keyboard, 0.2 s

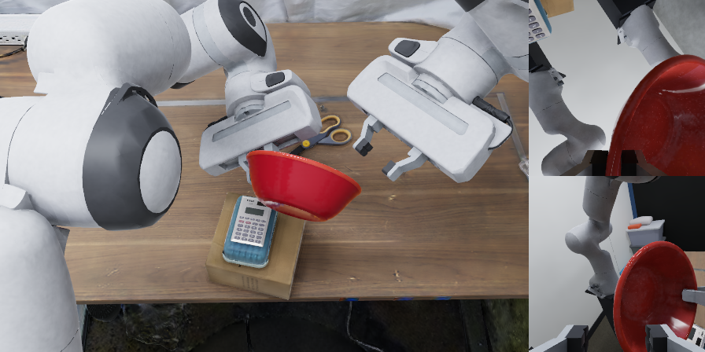R 143 507 342, -67 48 -57, -52 24 82, 41. L -5 599 375, 9 5 -99, 84 -54 5, 8. Camera 876, 0 85 53, 100 0 0

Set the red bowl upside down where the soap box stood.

L> x8
